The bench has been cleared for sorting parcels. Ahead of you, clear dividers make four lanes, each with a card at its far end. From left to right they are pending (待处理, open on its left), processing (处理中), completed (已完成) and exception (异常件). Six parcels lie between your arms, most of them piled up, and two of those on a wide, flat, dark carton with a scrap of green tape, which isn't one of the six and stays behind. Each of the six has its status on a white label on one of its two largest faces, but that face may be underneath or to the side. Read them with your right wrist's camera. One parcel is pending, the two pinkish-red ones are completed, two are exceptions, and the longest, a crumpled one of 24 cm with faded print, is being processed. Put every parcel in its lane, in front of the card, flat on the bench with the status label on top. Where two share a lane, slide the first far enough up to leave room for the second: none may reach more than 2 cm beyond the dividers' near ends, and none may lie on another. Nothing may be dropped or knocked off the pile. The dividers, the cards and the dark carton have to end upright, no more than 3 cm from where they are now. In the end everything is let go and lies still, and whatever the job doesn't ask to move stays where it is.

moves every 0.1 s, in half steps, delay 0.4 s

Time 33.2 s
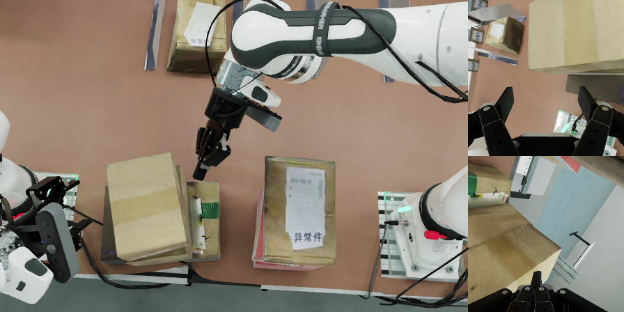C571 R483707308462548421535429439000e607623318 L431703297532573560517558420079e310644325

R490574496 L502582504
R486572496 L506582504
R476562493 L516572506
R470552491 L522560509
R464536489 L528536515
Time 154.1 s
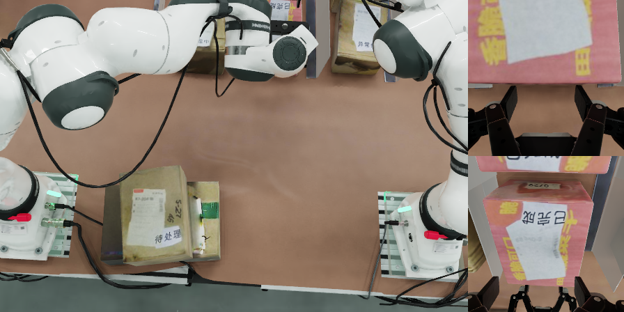C571 R534744438493589455600504494089e591663365 L534769411501589545600502494071e431656343

R490498488 L481454467498498500500
R485496480502500500500 L467440453496498500500
R485494478 L461442455
R483490468 L445444452494496502500
R481484463502502500500 L434448448492494502500
R479482457504504498500 L426450444490494502500
R485482462 L439462458492496500500
R483482456502506496500 L435462458490496500500
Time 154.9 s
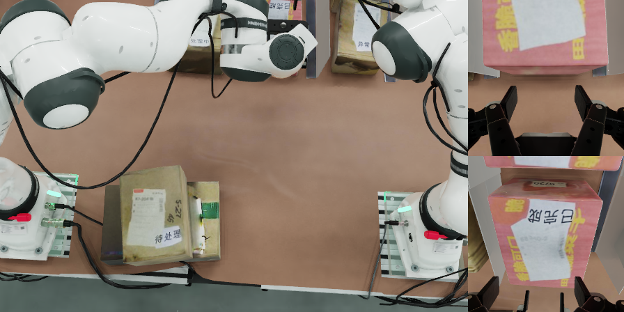C571 R530745435494590456600505495089e590661363 L530759403502590543600500494071e425648340

R481482453504506496500 L431464458490496500500
R479484449504506496500 L425462454488496500500
R485486456504506496500 L439468464492496500500
R483484452504504496500 L437466464492496500500
R481482451506506496500 L433464460490496500500
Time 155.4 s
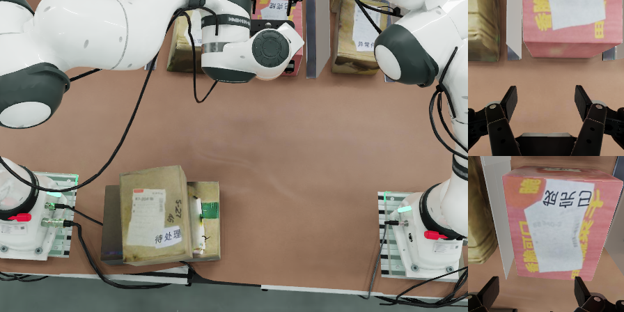C571 R525744429493591458600505496089e589655358 L519752395501593537600500496071e415638336

R474482445506506494500 L425462454488496500500
R481484453504506494500 L439468466490498500500
R479482449506506496460 L433466466492498500518
R476482447506506496460 L429466464490496502518
R474482441508506496460 L421466458490496502517
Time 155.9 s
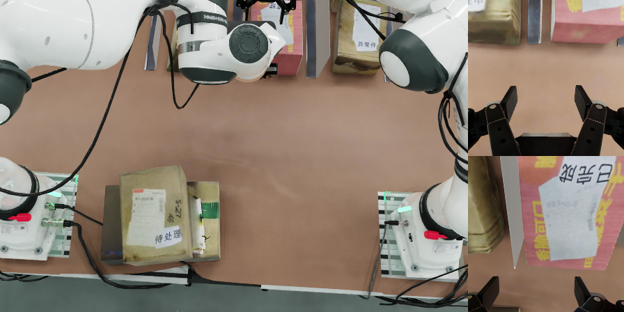C571 R521743422494592461600505496089e588650353 L508747387500595532600500498071e406630332

R481482449506506496460 L437470468492496500500
R476480445506506496460 L435468468492496500500
R472480441508506496460 L429466466490496500500
R468478435508506496465 L421464462488494500500
R474480445506504496482 L437468472492496500500
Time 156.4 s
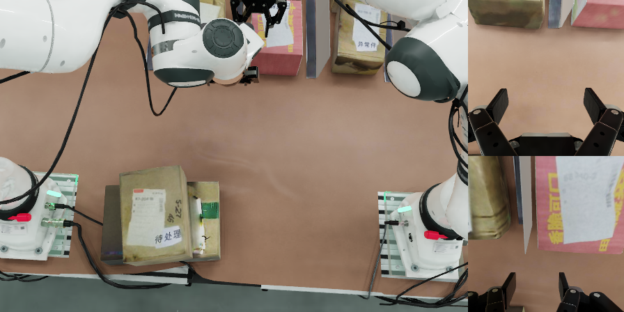C571 R515741413495593464600504496048e588645347 L496742380499597526600501500089e395624327

R472480441508504496491 L435468472492496500500
R470478437510506498500 L431468470492496500500
R464478429510506498500 L423468466490494500500
R472478439508506498500 L437472476492496500500
R472476433510506496500 L433470476492496500500
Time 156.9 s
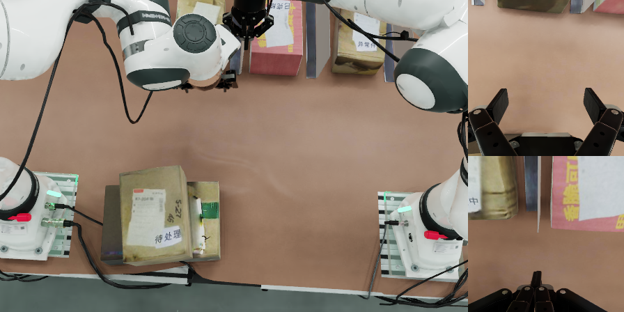C571 R508739402497595468600502496000e588640340 L482738373497598519600503503089e382620321

R470476431512508496500 L429470474492494500500
R464476421514508498500 L421470468490494500500
R472478435510506498500 L441474476492496498500
R472476431510506498500 L441474476492496498500
R472476431512506498500 L441474474492494498500
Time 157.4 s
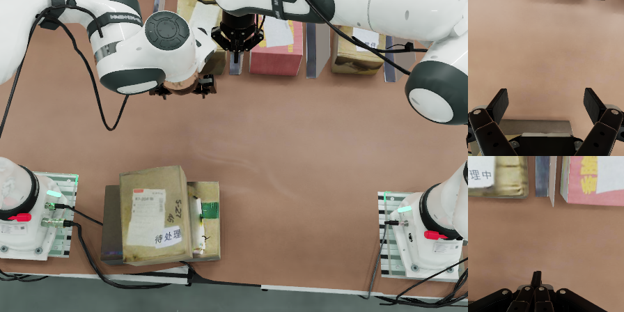C571 R502738392497596473600501495000e589636334 L470735367494599514600505505089e372619315

R466476423514508498500 L435476470490494498500e429510462
R472478435512506498500 L451476475492496498500e441510468
R472476431512506500500 L451478479494496498500
R472476431514508500500 L449478481494496498500
R468474423516508500500 L445480480494494498500
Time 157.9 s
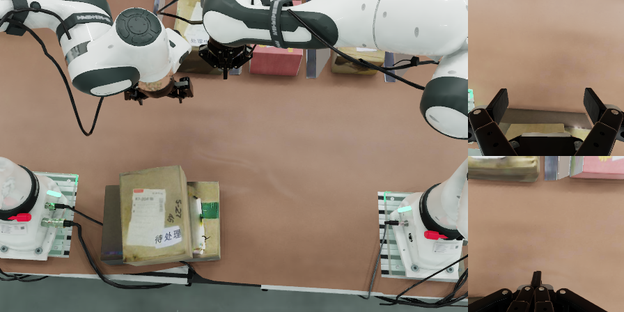C571 R495735379498598480600501495000e590633327 L456734362492599508599508509089e361619310

R476476437512508500500 L458480485494496498500
R474476431512506500500 L460478487494496498500
R474478431514508502500 L460480487494496498500
R470476423516508502500 L456480487492494498500
R476480437514508502500 L466482491494496496500
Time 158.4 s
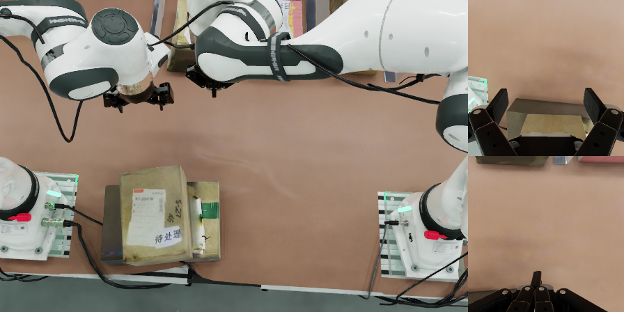C571 R489733365499599487600501494000e591630322 L446733357490599504599510511089e351621305

R476478431514506502500 L470482491492496496500
R474478431514508504500 L470482489492496496500
R472478423516508504500 L468484487490496498500
R478480437512508504500 L478482493494496496500
R478480433512506504500 L482484493492496496500
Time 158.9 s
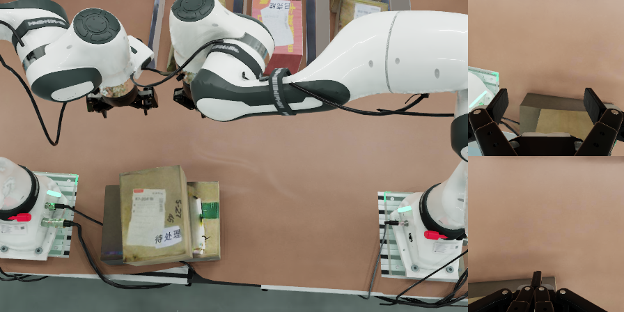C571 R483731352498600495600501494000e592629317 L437733354488599500599512512089e345623302

R476480431514506506500 L484484490492496496500
R472480423516508506500 L482484489490496496500
R478482437514508506500 L488484492492496496500
R478482433512508508500 L494484492492496494500
R478482431514508508500 L498484490490496494500
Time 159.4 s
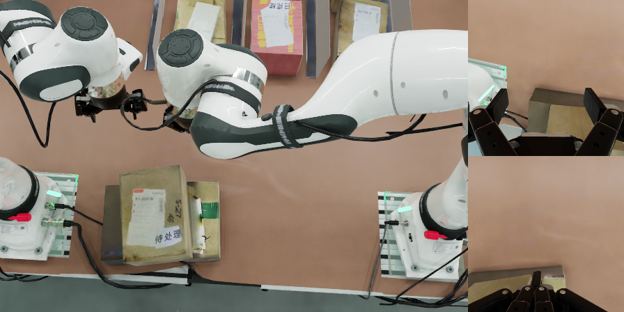C571 R478730339497600503600503494000e593628312 L431734351487599494598514513089e340625300

R476482423516508510500 L498484488488496494500
R482484436512506508500 L500484492490496496500
R482486430512506510500 L508484490488498494500
R480488431512506512500 L514484488486498494500
R478488423514506514500 L518486485484498494500
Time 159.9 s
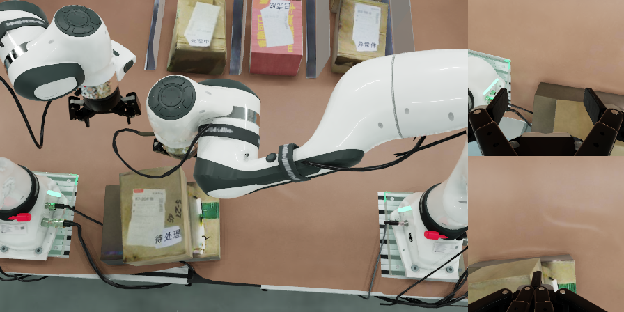C571 R473729325494599512600507493000e592627308 L428735348486598488598515514089e338626300

R482488436510506510500 L518486489488498494500
R482490432510506512500 L526488487486498494500
R478492431512508514500 L534488485484498496500
R476496421514508516500 L537490481482498497500
R480498435510506512500 L536492487484500498500
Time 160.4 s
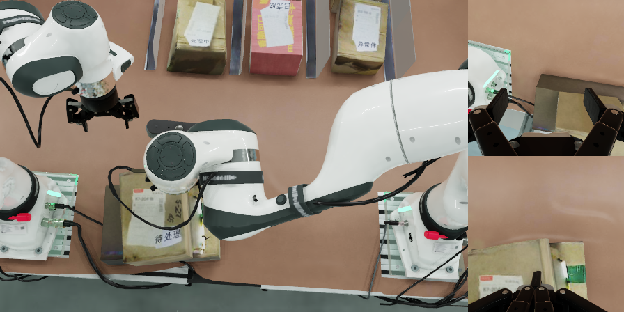C571 R470729310489598519599512495000e592627304 L428735346488597481598515514089e338626300

R476500431510506514500 L544492489482500499500
R472504429510506516500 L554490488480500497500
R468508419513506518500 L562488488478500497500
R472508433508506514500 L556488496482500497500
R470510429508506514500 L560490496482500497500
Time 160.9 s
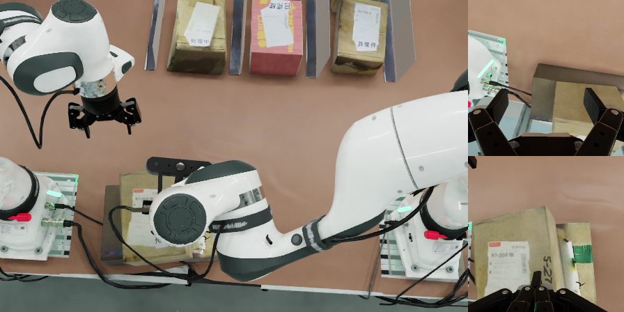C571 R468729296483595526598519496000e592627300 L430735341491596473598513514089e339625302

R466508427510506516500 L566490494480500497500
R462508421511506518500 L572490492480500497500
R464506431508506516500 L564492498484500496500
R462506437506506516500 L564494500484500498500
R460502447506506514500 L562494502486500496500e569484536
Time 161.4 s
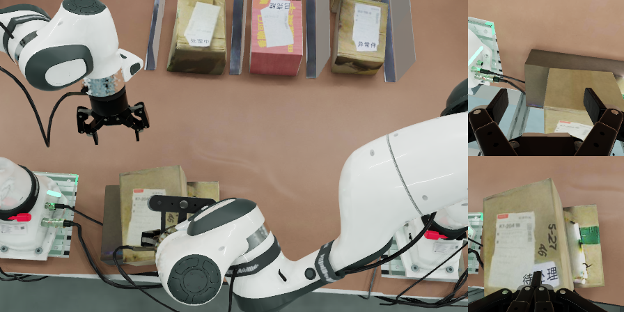C571 R467730283475591533596527499000e591628296 L436735337495592461599511512089e344623307

R461502453506506514500 L560494502486500496500
R461500455504506514500 L556494504488500498500
R465500461504506512500 L550494507490500498500
R467498473502508510500 L544492509494500500500
R467496477502508508500 L540492509494500500500
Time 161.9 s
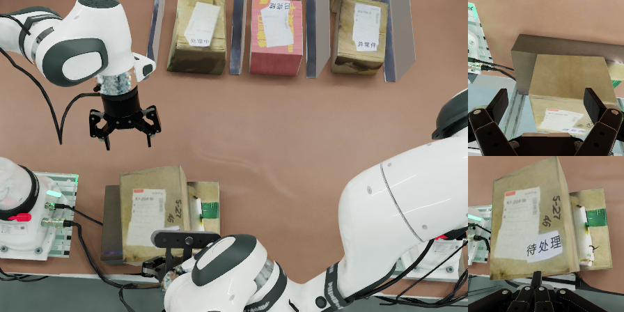C571 R466732271468587538594533502000e589630292 L443735333497588452599509511089e350621311

R467496481502508508500 L540492507
R469496479502508508500 L540492505494500500500
R471496479502508510500 L540492505494500500500
R471496477502508510500 L540492507492500498500
R473496481502508508500 L536492509
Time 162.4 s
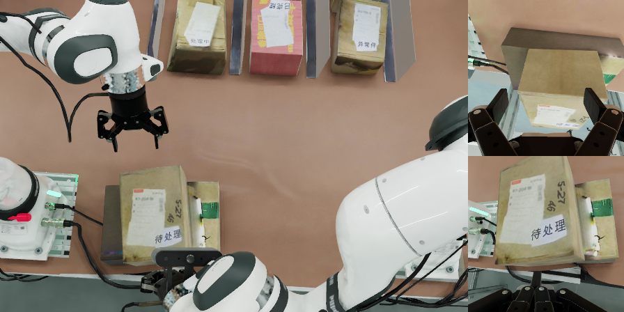C571 R464733265465585539593537504000e588631290 L447735332498586449599508511089e355620313

R474496487502508506500 L532494511
R474494493500510506500 L528494513
R474494497500510506500 L526492513
R474492497500510506500 L526492513
R474492497500508506500 L526492511
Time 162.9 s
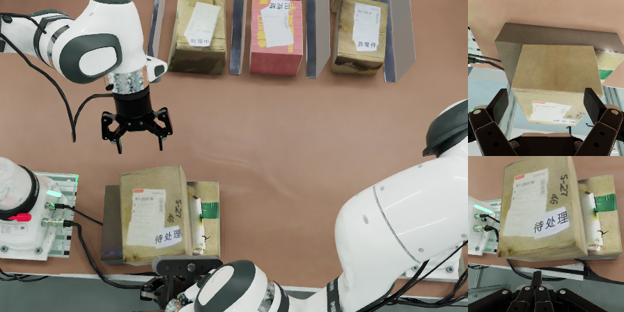C571 R464734263463584540592538505000e587632289 L449735331499585447599507510089e357620314

R478494497502508504500 L522494511
R482494499500506502500 L516498508
R488496498 L510500504
R494496502
R500496504
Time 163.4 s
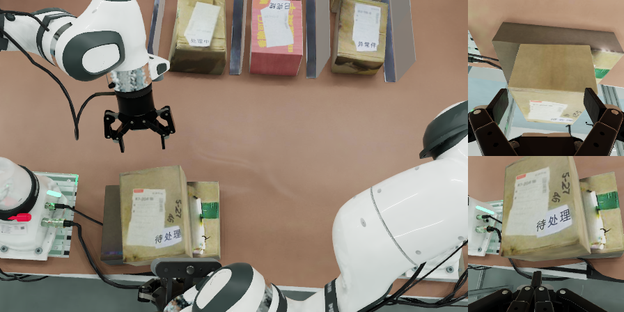C571 R462734262462583541591540502000e586633288 L452735332500584446599507510089e359619316

R504498502 L496496498
R506498500 L496496498
R506498500 L496496498
R506498500 L496496498
R504498502 L496496498
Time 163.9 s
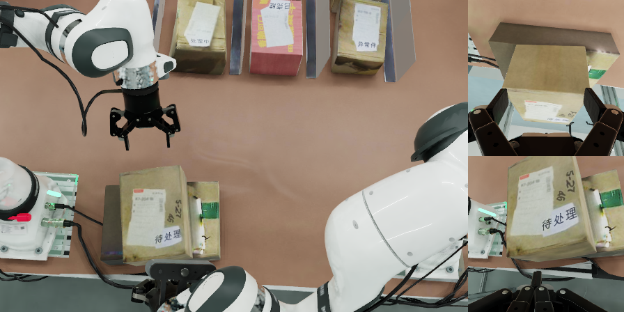C571 R460733262463583541591541501000e584634288 L453735333499584445599508510089e362619317

R504498502 L496496498
R504498502 L496496498
R504498502 L496496498
R504498502 L496496498
R504498502 L494498498
R504498502 L494502498
R504498502 L494504500
R504498502 L496504500
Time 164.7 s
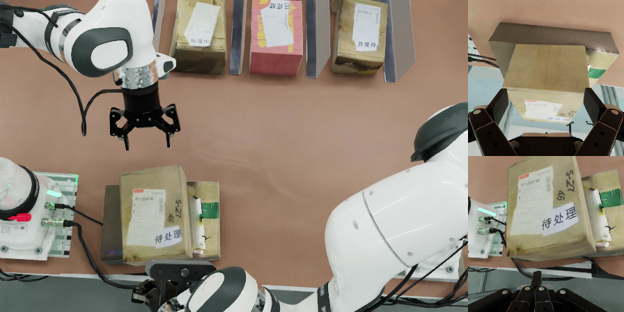C571 R460733262463583541591541501000e584634288 L453734333499584445599508510089e361619317

R504498502
R504498502
R504498502 L502500504
R504498502 L502500504
R504500502 L502500504
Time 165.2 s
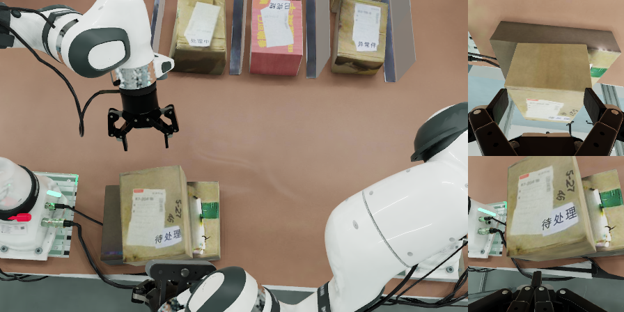C571 R460733262463583541591541501000e584634288 L452734332499584445599508510089e360619317

R504500502 L502500504
hold
hold
hold
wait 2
R498516500 L502516498
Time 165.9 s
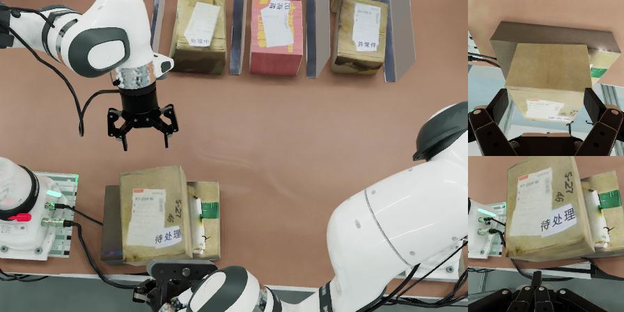C571 R461733262463583542591541501000e585634288 L452734332499584445599508510089e360619317

R498530502 L502530496
R496558504 L500560492
R492580504 L500586488
R486572502 L502578486
R482584503 L505588482498506502500
R478590505 L509594480498508502500
R478576501 L509580482498508500500
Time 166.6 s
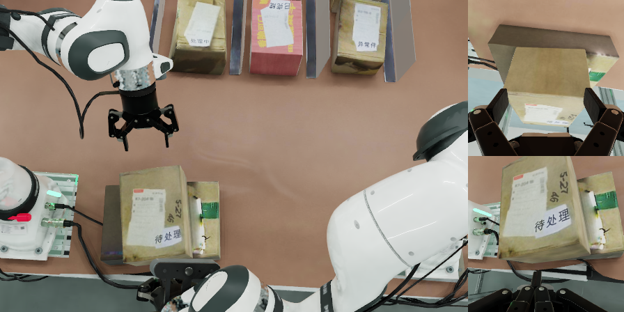C571 R463737264464583542592539502000e584634288 L452739333501585447599507513089e362619317

R476566509 L507572474498508500500
R476554517 L507560468498506500500
R475538521498502506500 L509542462498506500500
R477526523498502506500 L507528460498506500500
R479518523 L507520462496506500500
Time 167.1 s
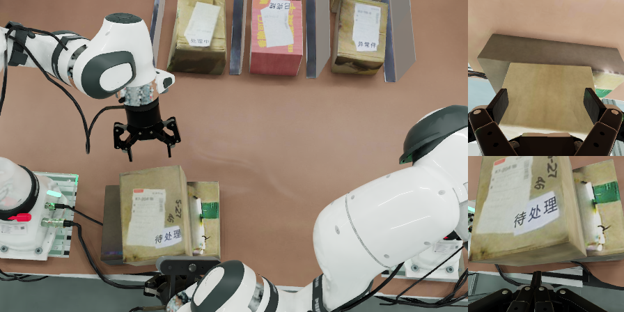C571 R463750266464583542592538502000e581637288 L452751331500585447599508513089e368619319

R481516523e494508494 L505516464496506500500
R483514531500502504500e494506492 L501514462496506500500
R485512540502504502500 L499512458494506502500
R490508554506508500500 L495510448492508502500
R490506570508510500500 L494508436490508504500
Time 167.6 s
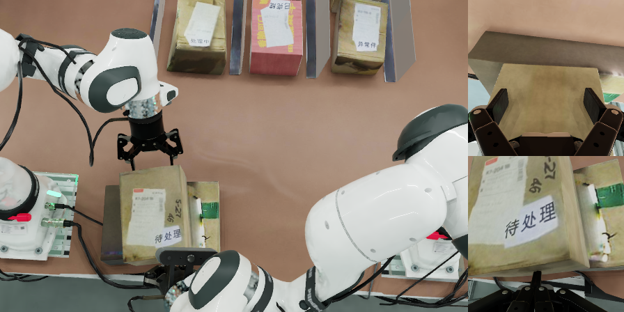C571 R461753271464583543592539502000e579638288 L453755325499584446599508512089e371619320

R490504584510512498500 L490506426488510504500
R493502598512512498500 L488502416486510504500
R493482598512514498500 L486482422486510504500
R493460596514514496500 L482460428488510504500
R487446606514514496500 L476446439486512504500
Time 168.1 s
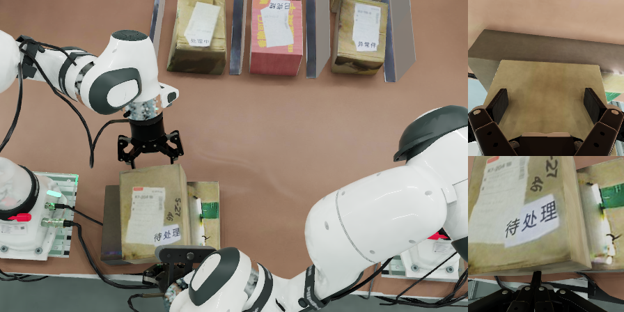C571 R461753271462582542592540503000e580638288 L453755325500584446599508512090e371619319

R479434619516516494500 L473432449486514502500
R472438627518516493500 L467436459486514502500
R470452629518516493500 L465446461486514504500
R472468627518516493500 L465460457486514504500
R473478621516516494500 L471470453486514506500
R477482617516516494500 L473476449486514506500
R475484615516516496500 L472480447486514506500
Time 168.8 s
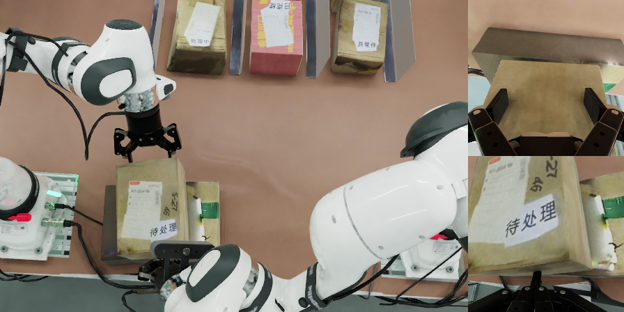C571 R459745275463582544592540503000e581636289 L452747329501584446599505511090e366619318

R475484615514514496500 L472480445486516506500
R473484615514514496500 L472480447486516506500
R473486613514514496500 L472482445486516506500
R475488607514514496500 L474484439486516504500
R479488603514514496500 L476486435486516504500
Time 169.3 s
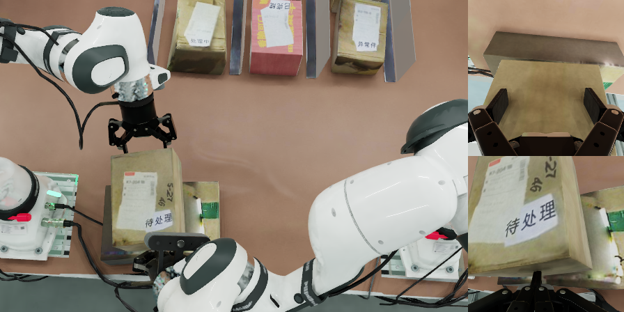C571 R457743279464581546592539503000e581636289 L450745332502584446599505512090e363619318

R479490599514514496500 L478486431486516504500
R481490599514514496500 L478486431486516504500
R481490599514514496500 L478486431486516506500
R481490599514514496500 L478486431486516506500
R481490599514514496500 L478486431486516506500
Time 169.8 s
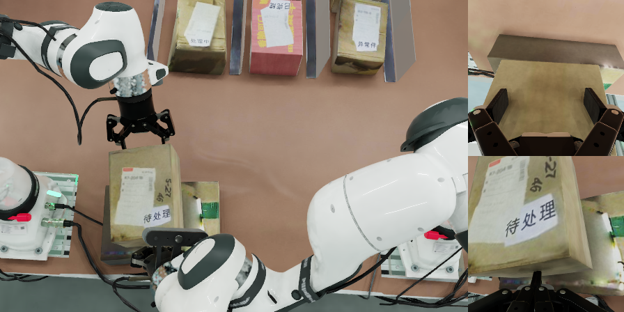C571 R457743280464581546592539503000e580636290 L449745334502584446599505512090e362619318

R481490599514514496500 L478486431486516506500
R471488605514514496500 L478486439486516504500
R463488609516514496500 L477484449484518504500
R454486623520516495500 L473484465484518502500
R446486634522518495500 L469484477484520502500
R436488646524518495500 L464488491484520504500
R444492634522516495500 L469490477484520504500
R440492638524516495500 L468494485482520505500
R434492648526514495500 L464498493482520505500
R442492638524514495500 L469500481482518507500
R436492648526514495500 L464502491482518507500
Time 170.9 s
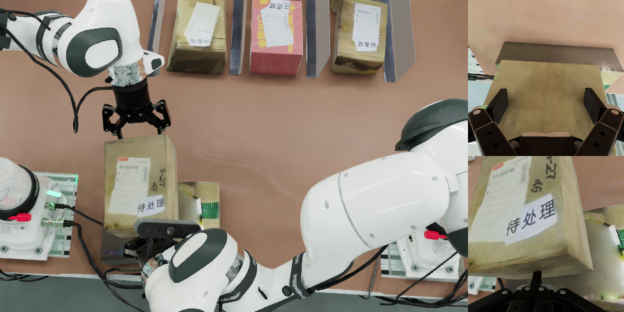C571 R452741287466579551592539502000e578638290 L446743341502584446600503509090e362619318

R446492636524512497500 L471502479482518509500
R440490648526512497500 L466502491480518507500
R448488634524510497500 L471502477480516509500
R442486648526510497500 L466502489480516507500
R448486638526510499500 L469504479482516507500
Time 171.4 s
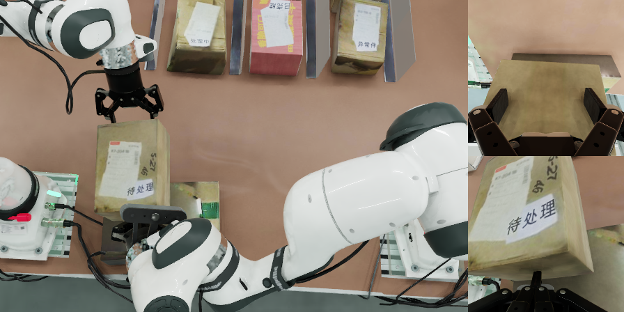C571 R445741297469577556593537501000e573643291 L441742351503584446600501506090e363619320

R440488650528510499500 L462504491482516507500
R448488636528508499500 L469504477482516507500
R442488646530508499500 L464506487480516507500
R448486634528508499500 L469506475480516507500
R440488646530506499500 L462510489480516507500
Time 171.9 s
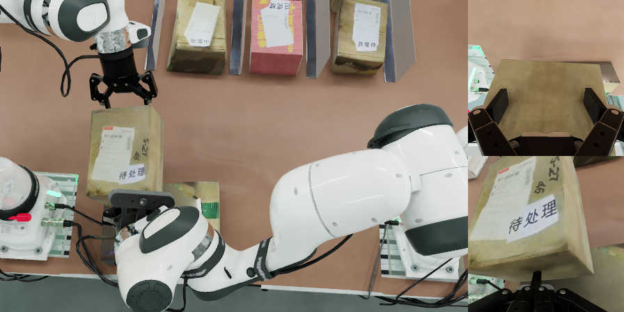C571 R440741307470575559593535502000e569647292 L437742360503584446600499504090e366619323

R448488632526506501500 L467510475480514507500
R440490644530502501500 L462512485480514507500
R446488632528502501500 L467510475478514507500
R436492642528500501500 L460516485478516507500
R428496652528496503500 L452520495478516507500
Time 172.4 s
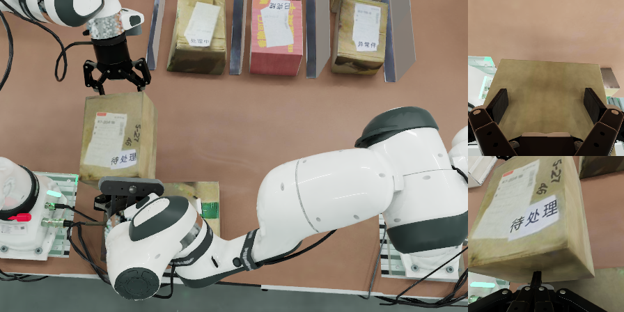C571 R435742315471572563594535504000e566651292 L433743369503584446600498503090e368619325

R436494638526496503500 L460518483480516509500
R446492624524498503500 L469516469478516509500
R446496628522496503500 L469520473478516509500
R438498642522494505500 L464526485478516509500
R444496634522494505500 L465524477478516509500
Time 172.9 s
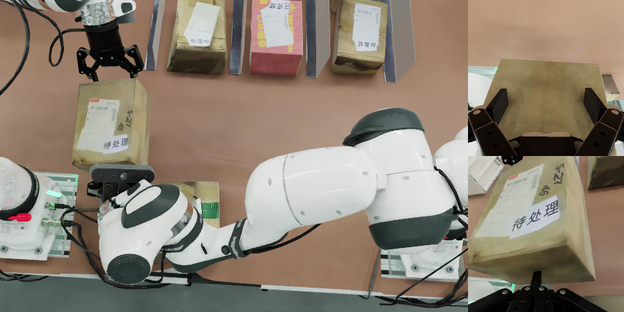C571 R430744325469568567593534509000e562655294 L427744379504584446600497503090e372620329

R452494623520498505500 L471520467478514509500
R452498629518496505500 L473524473476514509500
R448502644514494506500 L472528487476516509500
R452498635514496506500 L475524479476514509500
R460496627516498506500 L479520469476512509500
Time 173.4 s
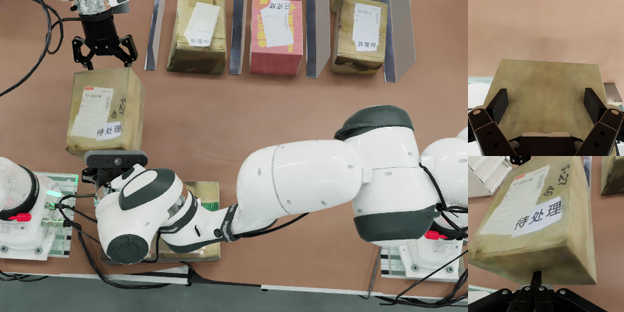C571 R425747333465566567593535513000e559659298 L423747387503584447600498501090e377622334

R460500633514500506500 L481522477476512509500
R456506645510498506500 L482526489474514509500
R460502635510498506500 L483522478476512507500
R466500625510500506500 L487520468474510507500
R468506631508502506500 L489524474474510507500
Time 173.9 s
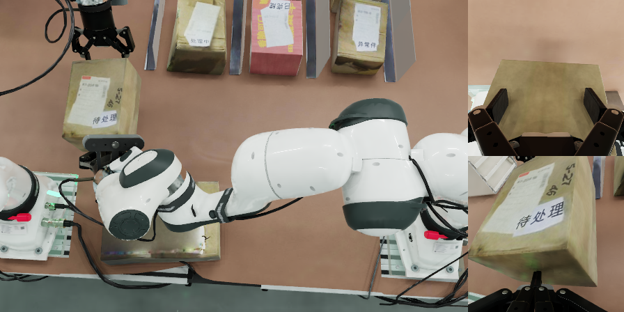C571 R420750342461566564591538516000e557663303 L420751396499585447600500499090e384624340

R464510645506500508500 L490526486474510507500
R466508641506500506500 L491524482474510505500
R466516653502500508500 L492530494474510507500
R467518659500502508500 L492534500472510507500
R472514639502504506500 L497528480472508505500
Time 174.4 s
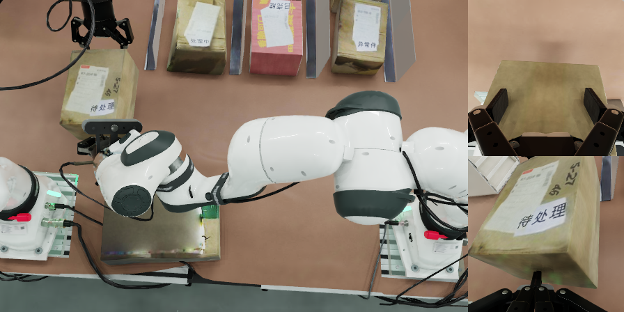C571 R417752351457567561589541518000e556666308 L417753405496585448600503497090e389628346

R477510623504504504500 L501524464472508503500e531534539
R478514629504504506500 L501530468472508503500
R476518641502504508500 L499534480472508503500
R476516639502504508500 L499532476472506503500
R478524647502502508500 L498542484472506503500
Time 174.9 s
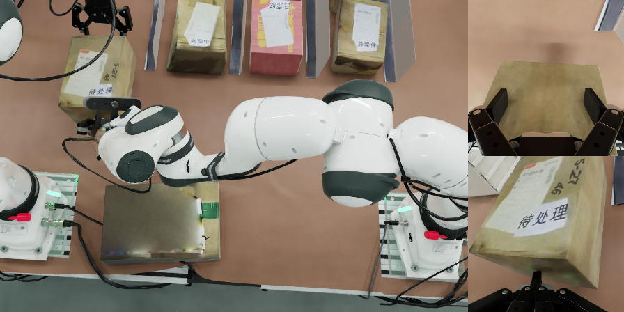C571 R413756364453568556587545519000e554672316 L414757418492585449600506495090e396635354

R480532651502502508500 L500552488474506503500
R484538645502504508500 L501560480474506501500
R488544636504506508500 L501566474474504499500
R493540620508508506500 L503566454474504499500
R497534604510508506500 L504562438474502497500
